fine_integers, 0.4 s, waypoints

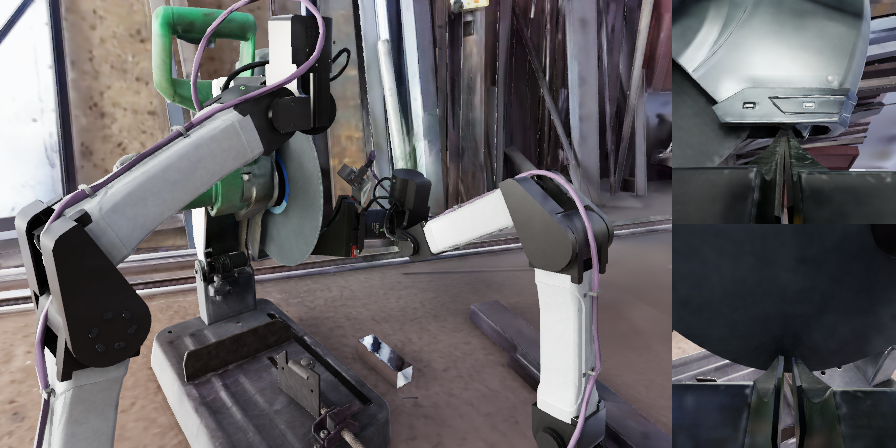R 371 -32 270, 3 100 5, 100 -3 -6, 6. L 369 -32 525, 100 0 -1, 1 1 100, 0. Camera -321 118 577, 90 -26 -35, -27 -96 1
37116,-3177,27050,-12247,-11177,-12125,649,36906,-3152,52465,12100,12173,11991,0

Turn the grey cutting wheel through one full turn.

42748,-52,23970,-11765,-11603,-12225,642,36895,-3128,52477,12109,12176,11998,0
